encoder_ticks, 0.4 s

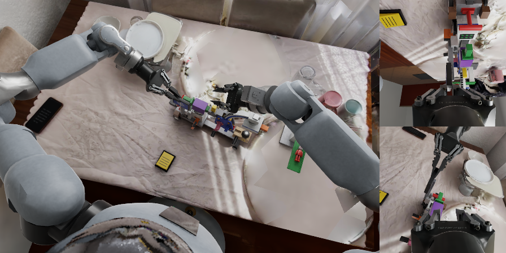R joints 13 56 -58 96 33 -21 -41, 482 96 257, 11 71 -70, 91 21 36, 32. L joints 18 -17 35 -86 129 6 -72, 426 201 235, -4 -87 -50, 100 -4 0, 11. Camera 100 -12 1011, 31 16 -94, 46 -89 0
2196,2685,1386,3146,2423,1805,1578,32,2249,1855,2450,1073,3518,2121,1225,11

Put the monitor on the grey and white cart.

2196,2685,1386,3146,2423,1805,1578,32,2252,1854,2452,1080,3518,2126,1224,0
